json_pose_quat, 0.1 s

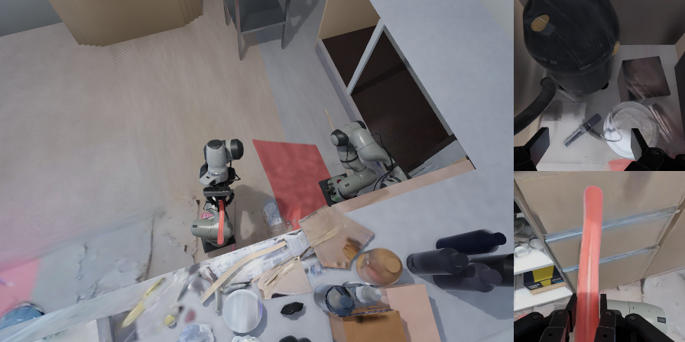R -10 -374 792, 64 -20 -75, -30 -95 0, 26. L 342 539 483, 47 0 -88, 0 -100 -1, 88. Camera 353 -311 2207, -33 11 -94, 31 95 0
{"right": {"position": [-0.010, -0.374, 0.792], "rotation": [0.052, 0.924, -0.141, 0.353], "gripper": 0.026}, "left": {"position": [0.342, 0.539, 0.483], "rotation": [0.002, -0.971, 0.002, -0.241], "gripper": 0.088}}

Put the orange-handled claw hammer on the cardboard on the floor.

{"right": {"position": [-0.009, -0.352, 0.768], "rotation": [0.048, 0.925, -0.129, 0.354], "gripper": 0.000}}
